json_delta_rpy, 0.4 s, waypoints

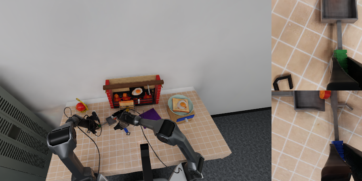R 311 93 52, 26 15 -96, 46 -89 -1, 18. L 337 289 26, 19 -37 -91, -89 -45 0, 18. Camera -121 14 939, 65 -4 -76, -10 -99 -3

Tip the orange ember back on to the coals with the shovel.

{"right": {"position": {"x": -10.5, "y": 19.6, "z": 5.3}, "rotation": {"roll": -0.3, "pitch": 0.2, "yaw": -0.1}, "grip": 0.00}, "left": {"position": {"x": 6.7, "y": 4.8, "z": 5.2}, "rotation": {"roll": 0.5, "pitch": -1.5, "yaw": 0.9}, "grip": 0.00}}
